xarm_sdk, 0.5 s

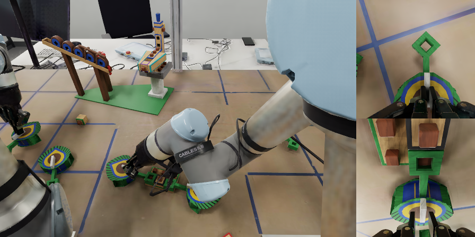R 301 132 61, 19 62 -76, -96 29 0, 21. L 427 547 83, -24 8 -97, 32 95 -1, 7. Camera -67 -31 587, 74 2 -67, 2 -100 -1
right.set_servo_cartesian([301.0, 132.2, 60.7, -179.8, 40.3, -107.0])
right.set_gripper_position(199)
left.set_servo_cartesian([427.0, 546.5, 83.0, -179.7, -14.8, 161.2])
left.set_gripper_position(65)

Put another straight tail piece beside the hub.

right.set_servo_cartesian([297.1, 120.8, 76.0, -180.0, 40.2, -107.1])
right.set_gripper_position(203)
left.set_servo_cartesian([427.2, 546.6, 83.1, -179.7, -14.7, 161.3])
left.set_gripper_position(2)
